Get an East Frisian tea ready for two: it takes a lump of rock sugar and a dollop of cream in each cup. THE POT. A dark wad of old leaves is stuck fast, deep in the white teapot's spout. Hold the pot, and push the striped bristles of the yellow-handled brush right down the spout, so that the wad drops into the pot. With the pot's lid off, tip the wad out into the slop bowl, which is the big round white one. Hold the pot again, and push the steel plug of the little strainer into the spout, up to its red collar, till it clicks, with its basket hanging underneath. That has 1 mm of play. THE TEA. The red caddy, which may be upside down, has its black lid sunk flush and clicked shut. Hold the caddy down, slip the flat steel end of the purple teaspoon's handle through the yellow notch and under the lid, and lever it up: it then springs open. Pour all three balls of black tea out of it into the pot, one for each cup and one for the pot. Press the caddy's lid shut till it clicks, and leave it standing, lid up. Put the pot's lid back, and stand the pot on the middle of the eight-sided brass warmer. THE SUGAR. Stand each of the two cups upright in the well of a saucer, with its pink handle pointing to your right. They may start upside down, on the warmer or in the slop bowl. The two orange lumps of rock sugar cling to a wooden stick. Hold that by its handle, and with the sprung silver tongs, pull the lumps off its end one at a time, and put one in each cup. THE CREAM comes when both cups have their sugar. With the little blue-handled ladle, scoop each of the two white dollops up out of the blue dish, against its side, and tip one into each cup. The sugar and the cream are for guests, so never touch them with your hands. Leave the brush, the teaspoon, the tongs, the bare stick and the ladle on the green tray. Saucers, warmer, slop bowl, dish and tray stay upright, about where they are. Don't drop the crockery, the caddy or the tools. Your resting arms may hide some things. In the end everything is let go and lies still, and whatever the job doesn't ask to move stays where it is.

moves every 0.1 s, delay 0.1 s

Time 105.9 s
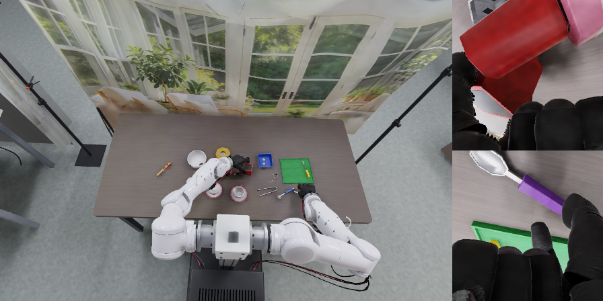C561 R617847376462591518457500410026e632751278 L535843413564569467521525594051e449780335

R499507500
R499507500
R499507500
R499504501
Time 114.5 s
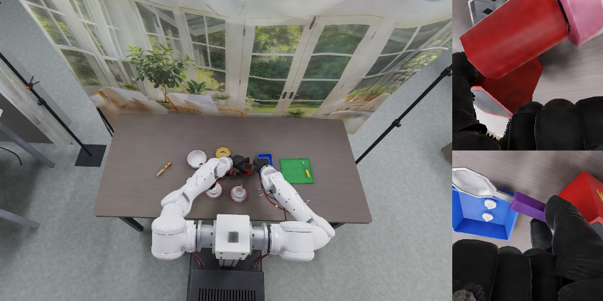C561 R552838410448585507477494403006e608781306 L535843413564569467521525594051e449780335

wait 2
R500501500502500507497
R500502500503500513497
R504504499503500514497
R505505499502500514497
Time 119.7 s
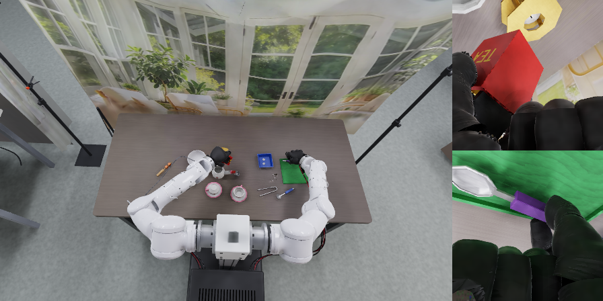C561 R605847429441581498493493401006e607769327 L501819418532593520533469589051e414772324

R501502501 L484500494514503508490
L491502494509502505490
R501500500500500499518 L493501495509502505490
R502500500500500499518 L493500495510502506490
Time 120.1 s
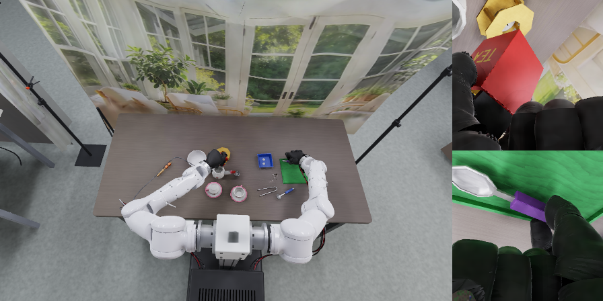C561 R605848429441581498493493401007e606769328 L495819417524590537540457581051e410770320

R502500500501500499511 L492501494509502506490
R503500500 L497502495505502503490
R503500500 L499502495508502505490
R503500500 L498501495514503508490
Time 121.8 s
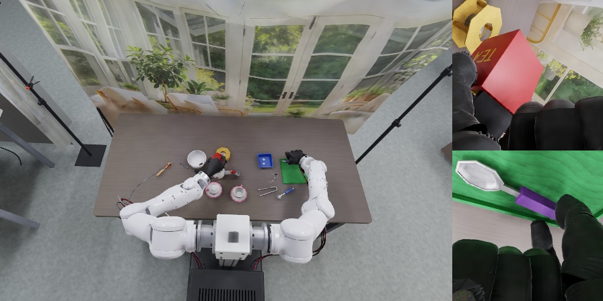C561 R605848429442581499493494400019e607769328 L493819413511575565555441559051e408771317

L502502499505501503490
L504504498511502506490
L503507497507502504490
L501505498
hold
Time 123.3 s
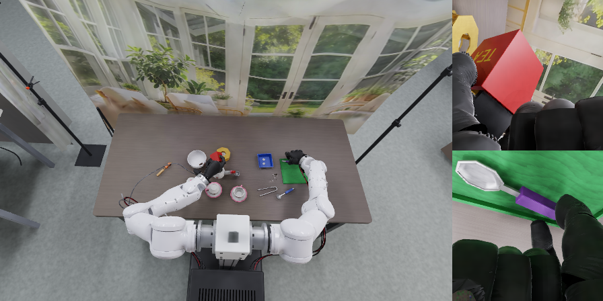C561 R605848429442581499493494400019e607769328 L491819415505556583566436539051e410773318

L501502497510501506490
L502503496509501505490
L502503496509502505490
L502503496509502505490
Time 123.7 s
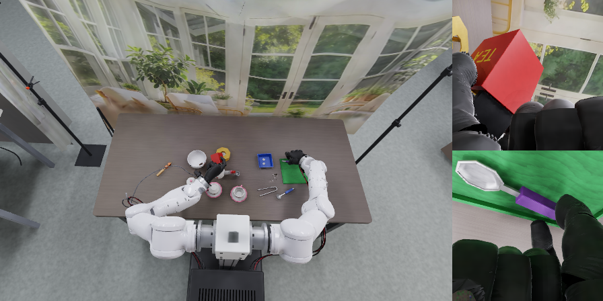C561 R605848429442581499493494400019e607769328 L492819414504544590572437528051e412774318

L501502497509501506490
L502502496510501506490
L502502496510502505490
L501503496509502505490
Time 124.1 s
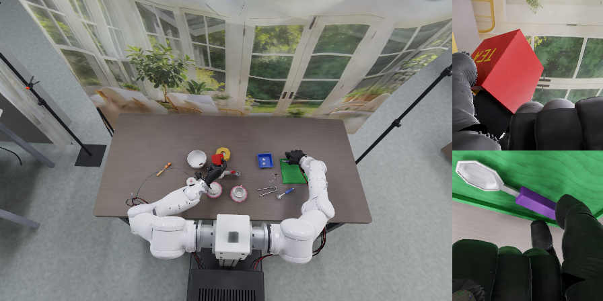C561 R605848429442581499493494400019e607769328 L493819412503530595578440516051e414776318

L500502497509501506490e507508494
L502502497509501505490e508509493
L500501498509501504490
L499501500505500503490
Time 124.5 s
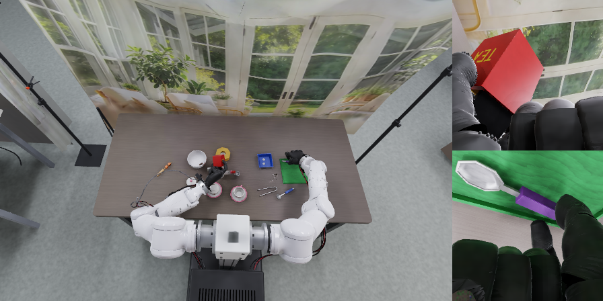C561 R605848429442581499493494400019e607769328 L494819410505516599583444505051e416778316

L498501501
hold
hold
hold
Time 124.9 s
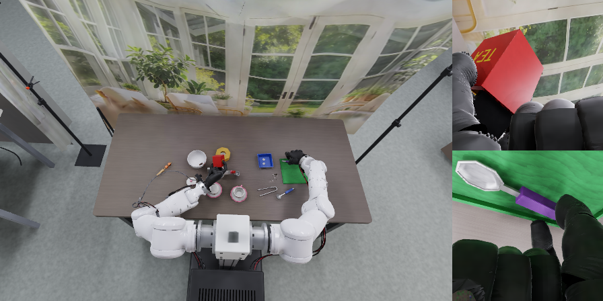C561 R605848429442581499493494400019e607769328 L494820410504513599584446504051e417779316

hold
hold
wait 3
L499501503493499496490
L497501505486497492490
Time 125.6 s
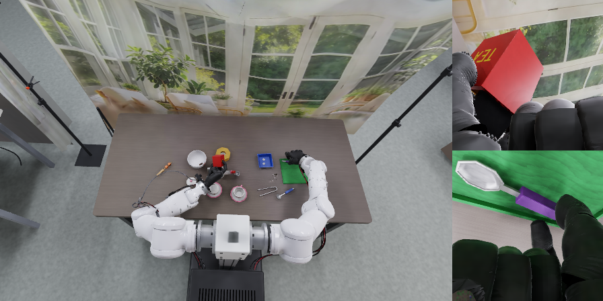C561 R605848429442581499493494400019e607769328 L493820411503518598582444508051e416778316

L497498505484497491490
L498495505485498491490
L498493506485498491490
L497493507484497491490
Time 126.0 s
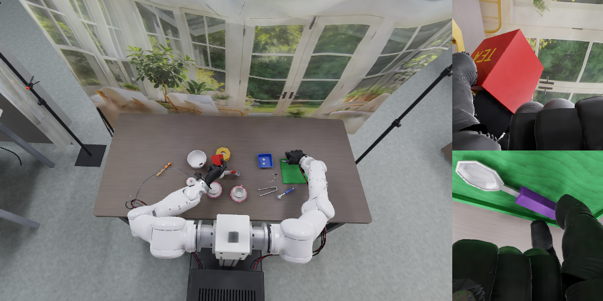C561 R605848429442581499493494400019e607769328 L492821412503538592575438524051e414776316

L497493506485497491490
L497493506485498491490
L496495506484498491490
L496494507485497491490e495497497
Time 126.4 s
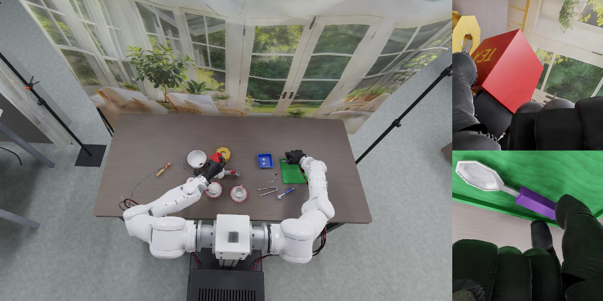C561 R605848429442581499493494400019e607769328 L491820414505560580565437543051e410773316

L497495506485497491490e497498498
L497496505484497491490
L497496505484497491490
L497494506485497491490
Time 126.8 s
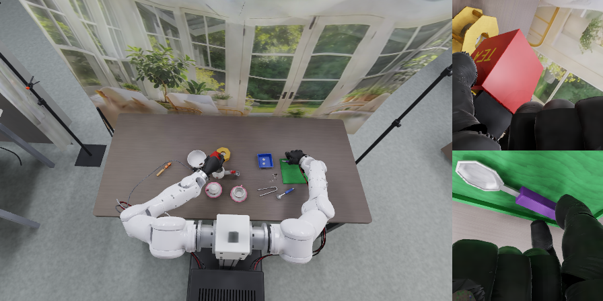C561 R605848429442581499493494400019e607769328 L490819416511577563555442560051e409772315

L500495506485497491490
L502495505485497491490
L509495504485497491490
L514496504485497491490
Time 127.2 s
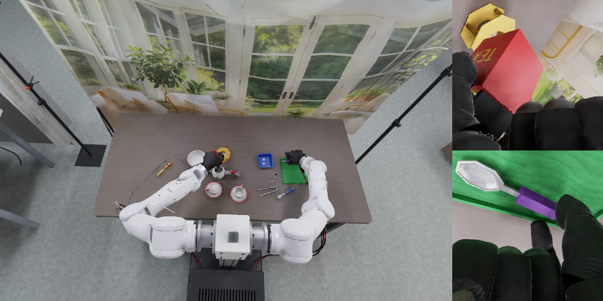C561 R605848429442581499493494400019e607769328 L490819417519588544545452576051e409771317

L519497503484497491490
L519498503484496491490
L522497502485496491490
L523498502484497491490
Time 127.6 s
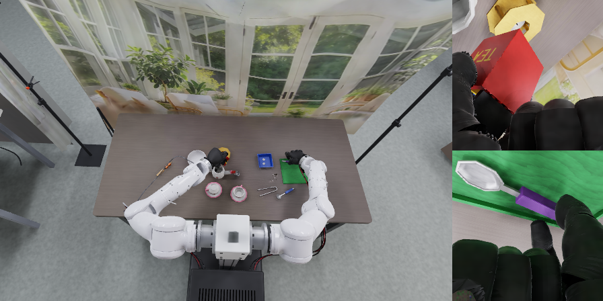C561 R605848429442581499493494400019e607769328 L498819417529593523535467588051e414774321

L525498501484497490490
L525498502485496491490
L527499500484497491490
L528498500484497490490
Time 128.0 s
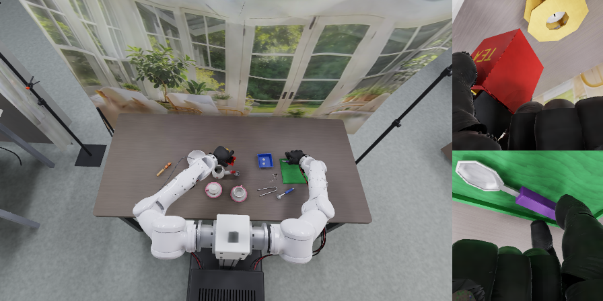C561 R605848429442581499493494400019e607769327 L509819416541591502528486595051e422777325

R500491500 L527506500486495491490
R500482500 L528514499487494492490
R489478497501503501480 L529520496487494492490
R477479492501506502480 L528521496487494492490
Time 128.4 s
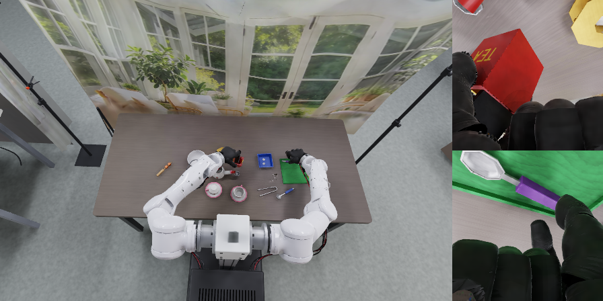C561 R605843429442581500491494401011e610769324 L521823415553584487521502598051e431780328

R466484487502505503500 L524519496489495493490
R465486487502506502500 L520516497491495494490
R465489487501506502500 L517514498491495495490
R464487488502506503500 L514517498491496495490
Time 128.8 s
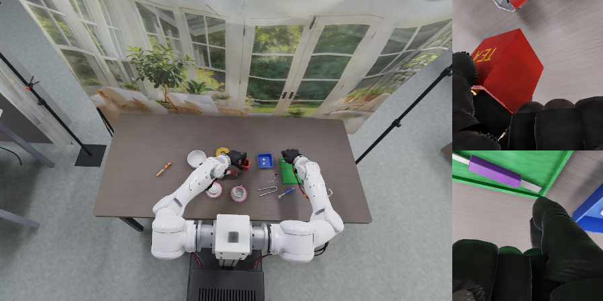C561 R593837426440580508481496402000e614772312 L530829414561576479515515598051e441783329

R465487488502507503500 L511519499492496495490
R465488487502507503500 L509520500492496495490
R464488488502506503500 L506518499494498497490
R463488488502506503500 L502515500498499498490
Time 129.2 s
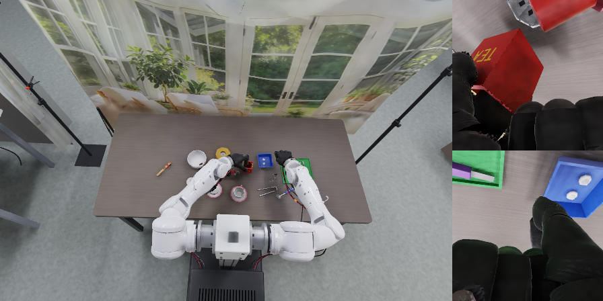C561 R580832422439577517470498404000e615774306 L535837413567569474512525596051e447784329

R463487488502507503500 L500513502499499499490
R463487488501507503500 L500510500
R462488488501506504500 L500507500
R462488489502506504500 L501505501
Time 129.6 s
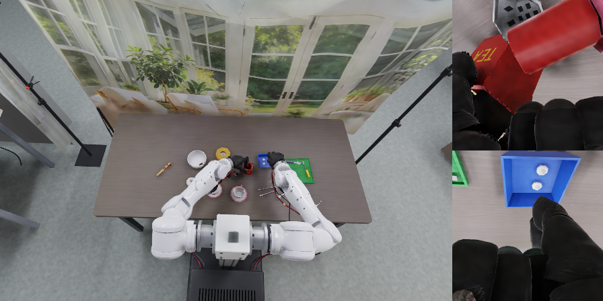C561 R567826418439575526460499408000e612778302 L535841413568568473511527596051e449784329

R463489488502506503500 L501504501
R463489488501506503500 L500502501
R467490490501505503500 L500501501
R475492493501503502500
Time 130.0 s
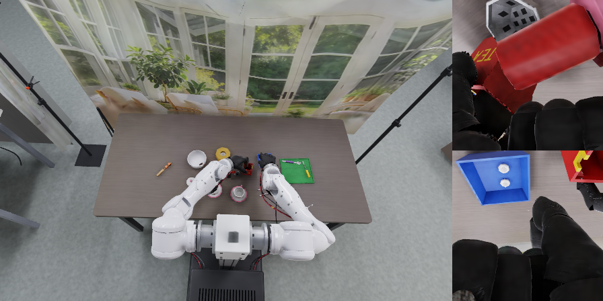C561 R554822414440572534451500413000e607782301 L535843413568568473511527596051e450784330

R480496496 L501501500
R481498499500501501500e485509501
R483498500e484509501
R486499500
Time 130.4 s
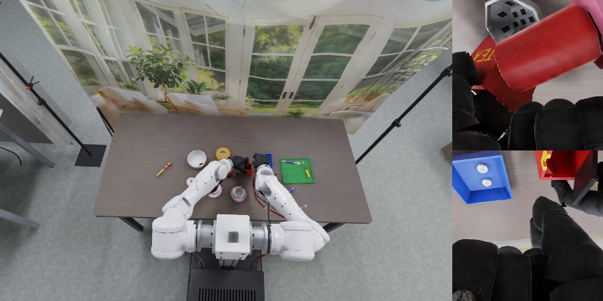C561 R546820412440571536449501414000e602785302 L535843413569568473511527596051e450784330

R491500500
R491500500
R491500500
R491499501500501501500
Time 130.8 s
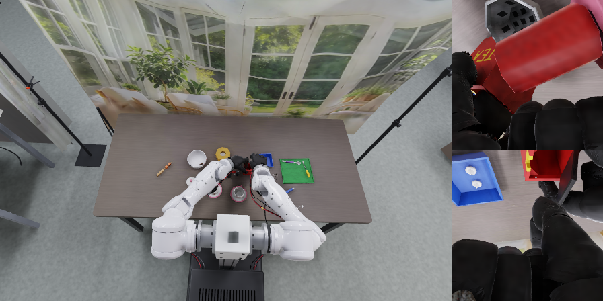C561 R543820412440571536448500414000e599787303 L536843413568568473511527596051e450784330

R491499501e488507498 L499501500
R494500500e489506497
R497501499
hold
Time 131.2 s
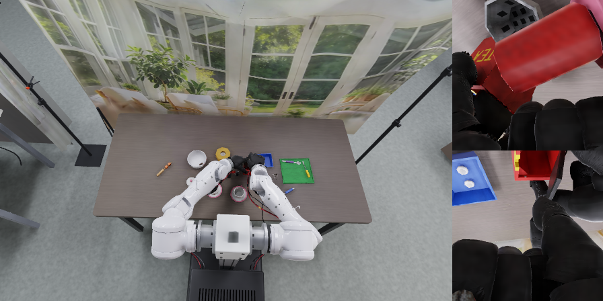C561 R540820412440571537448500415000e596789303 L536843413568568473511527596051e450784330

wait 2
R489504502
R479507503
R480512501
R490515501
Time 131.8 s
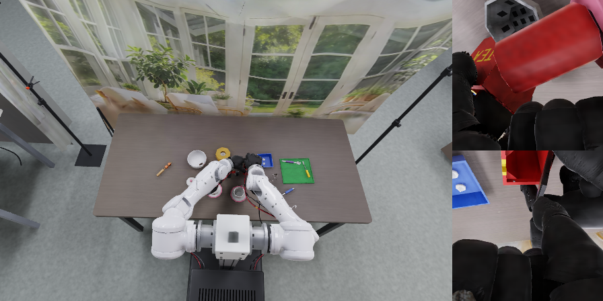C561 R535822413440571537448500415000e593790304 L536843413569568473511527596051e450784330

R502515500
R509512498e496504490
R513512498e498503489
R512513499
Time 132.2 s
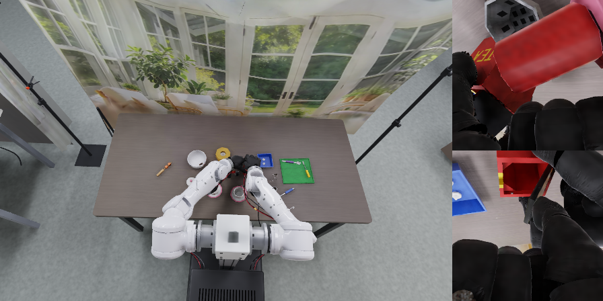C561 R537827413439570537448500415000e590791302 L536843413569568473511527596051e450784330

R509513499
R508512499
R506510499
R505508500
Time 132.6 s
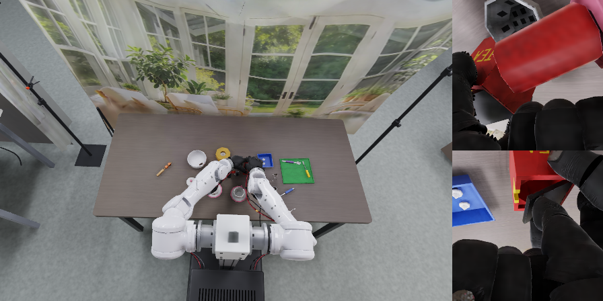C561 R539831413439570537448500415000e590791300 L536843413569568473511527596051e450784330

R505507500
R504507500
R503507500
R502507500
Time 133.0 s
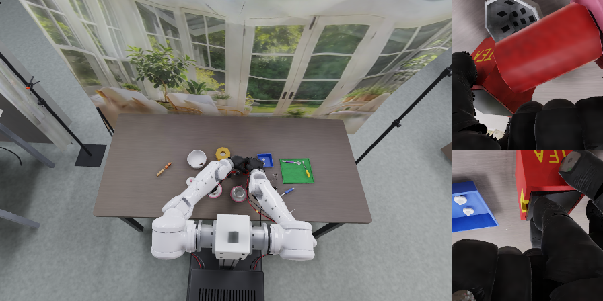C561 R540833413439570537448500415000e590792299 L536843413569568473511527596051e450784330

R501506500
R500503500
R501503499
R501503499
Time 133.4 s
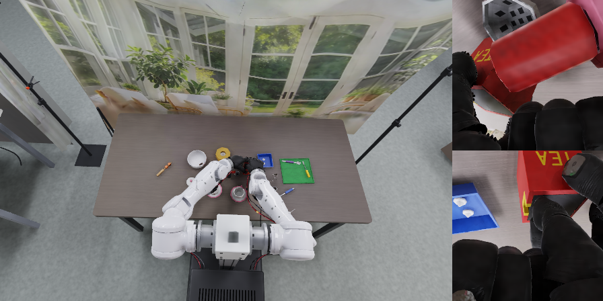C561 R540834413439570537448500415000e590792299 L535843413569568473511527596051e450784330

R501503499
R501503499
R501503499
R501503499
R510491498499499499540 L501500500500500500522
R520479497499498499540 L501500500500500500522
R530477497501493498525 L496494500500500500519
R535484495501489498500 L493484502
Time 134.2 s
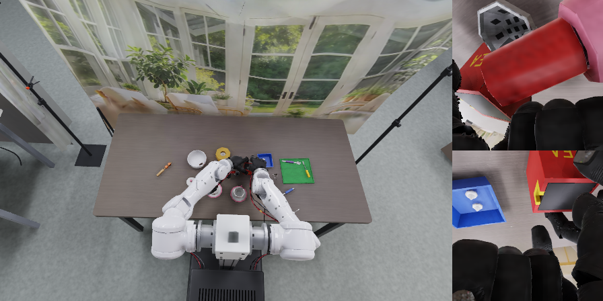C561 R546829412438571533453500412038e597789298 L534844412568568472511528595068e449784329

R539490493499489497500 L490478504
R526494496500494497500 L495483504
R526493497500493497500 L495480502502500499500
R529492494499489498500 L493473500502501500500
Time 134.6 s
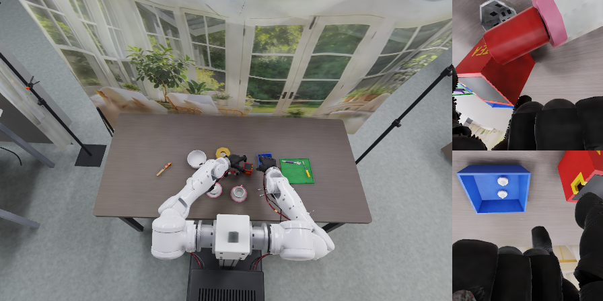C561 R556826410436573525463500407038e607783295 L531839413567569472511528595068e445784329

R541489496500489497500 L490467502503501500500
R526493497500494498500 L496476502
R527494496500494497500 L490482499503501501460
R530492493499489498500 L482484495503502502460
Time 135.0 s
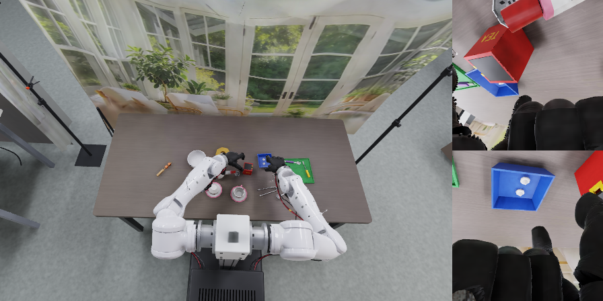C561 R567823407435574516477500403038e616776293 L526831412566570473511526596057e440783328

R541490495500489496500 L476481495504501502485
R528494498500494497500 L487485497503501501500
R512498500 L484491496503502501500
L475494493503502502500
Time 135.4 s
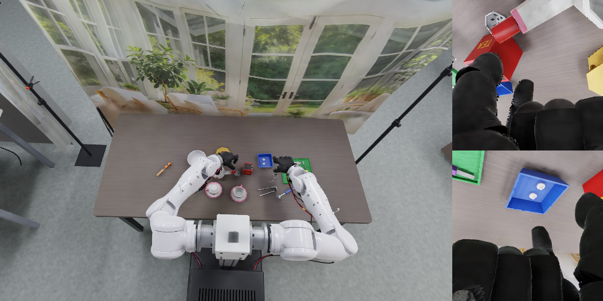C561 R578820405436577508488500401038e622769292 L518827410562574474512524596027e432782325

L467495492503501503500
L469494491504502502500
L469494491504502502500
L468495492503502502500
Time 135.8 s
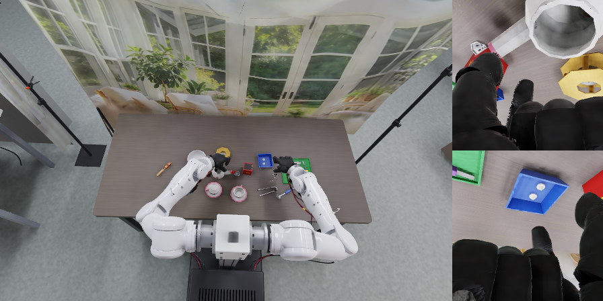C561 R578820405436577507489500401038e623769292 L503828406557578475513521597027e421780319

L469494492504502502500
L468494492504502502500
L469495491503502502500
L468494491504502503500
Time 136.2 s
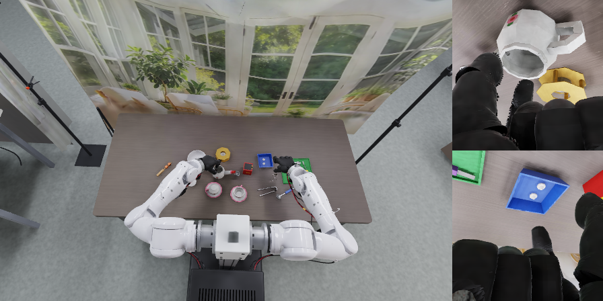C561 R578820406436577507489500401038e623769292 L490828402554581476514519597027e412776314

L468494491504502503500
L469495491503502502500
L469495492503502502500
L469495492504502503500
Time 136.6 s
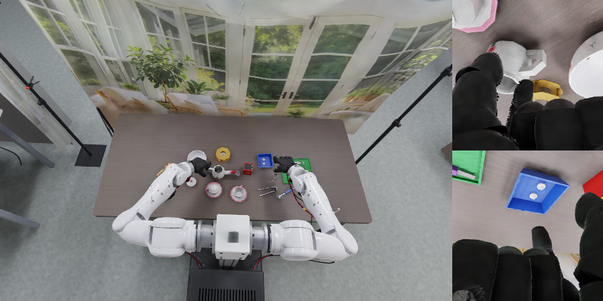C561 R578820406436577507489500401038e623769292 L476827398549584478516517597027e403770308

L469495491504502503500
L470501491504503503500
L472505492503503503500
L476507493502502503500
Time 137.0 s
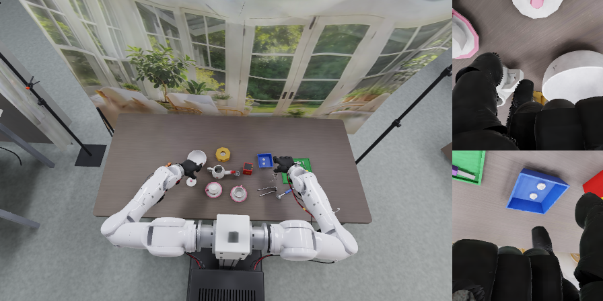C561 R578820406436577507489500401038e623769292 L462828395544588480518513598027e397763303

L488502497
L497506499
L500509501502501499500
L499512499502501500500
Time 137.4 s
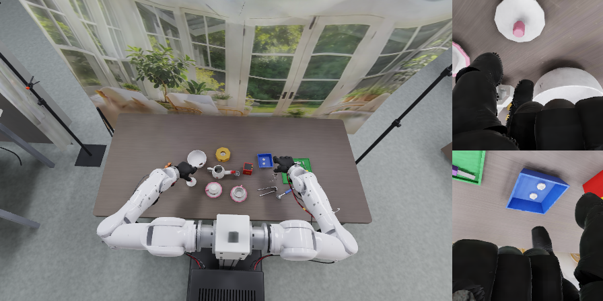C561 R578820406436577507489500401038e623769292 L456832393541589481518512598027e395760301

L501510499
L502507499
L503505500
L502504500501501500500
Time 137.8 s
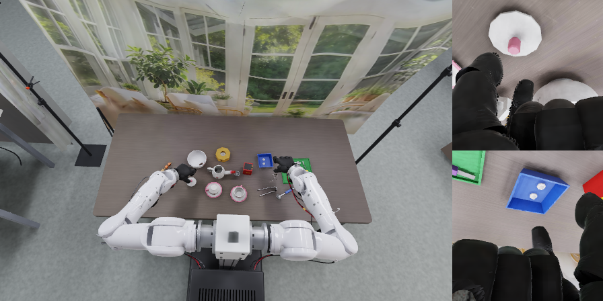C561 R578820406436577507489500401038e623769292 L455836393540590482518512598027e396762300

L503504500
L503504501
L503503501
L504499501
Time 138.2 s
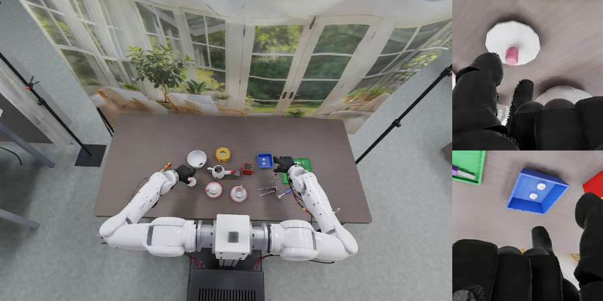C561 R578820406436577507489500401038e623769292 L454839392539590482519512598027e396762301

L505497501
L505496502
L505496502
L505496501
L505496501
L505496502
L505496502
L505496502
L505496502
L505496502
L504497501
L502498501
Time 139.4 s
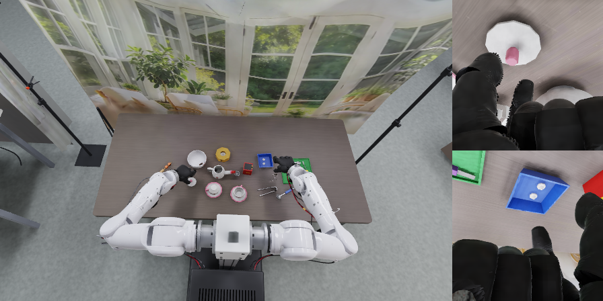C561 R578820406436577507489500401038e623769292 L454839393539590482519511598027e396763301

hold
hold
L501507501501501500500
L501513501
L501516499
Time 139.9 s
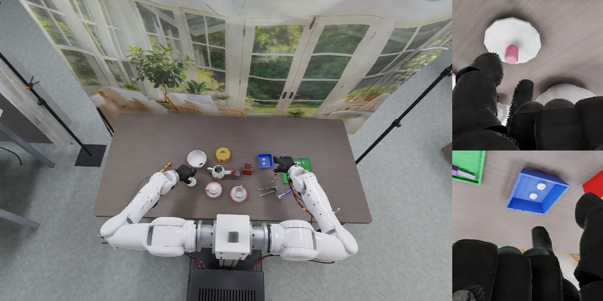C561 R578820406436577507489500401038e623769292 L455841393539590483520510597027e397764301

L500510500
L500508500
L500508500
L500508500
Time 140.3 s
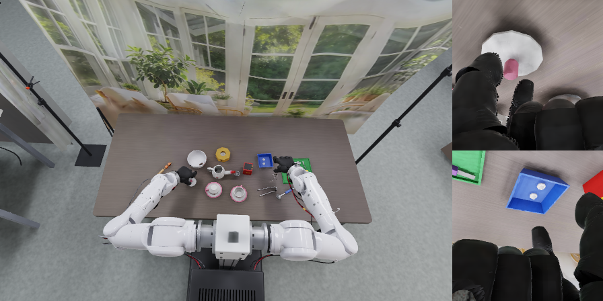C561 R578820406436577507489500401038e623769292 L455845393539590482520510597027e399766301

L500508500
L500506500
L502502499500501500473
L504501498500501500473
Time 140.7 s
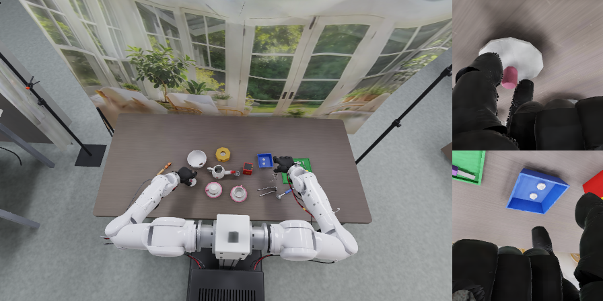C561 R578820406436577507489500401038e623769292 L456847393540590483521510597010e400767302

L502501499500500501494
L501501499500500500494
L501501498499500500494
hold
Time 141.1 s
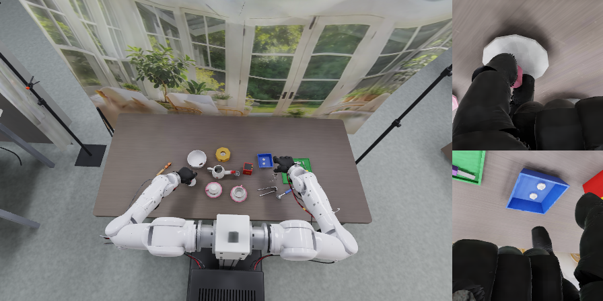C561 R578820406436577507489500401038e623769292 L456847393539590483521510597010e400767302

hold
hold
hold
L500494499
L500488500
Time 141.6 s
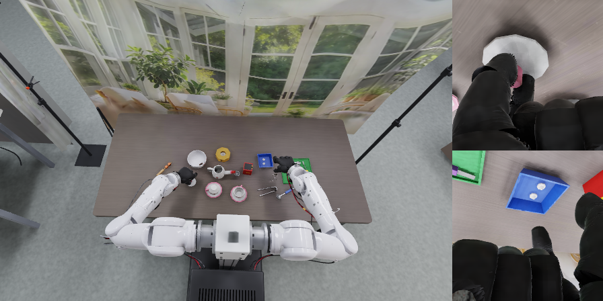C561 R578820406436577507489500401038e623769292 L456847392539590482521511597010e399767302

L499484501
L499483502
L512477506501501500494
L524470511501502500494
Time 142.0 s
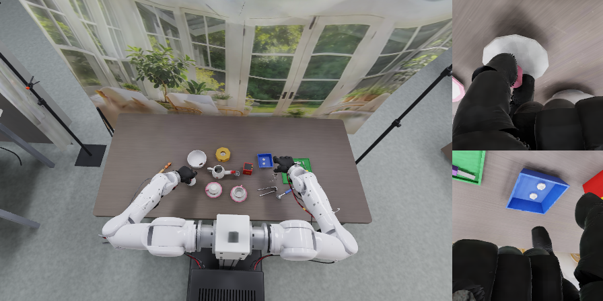C561 R578820406436577507489500401038e623769292 L457842392539590481521512597010e398765302

L534473515502503499494
L535482516502503499494
L532489513
L531489513500502499494
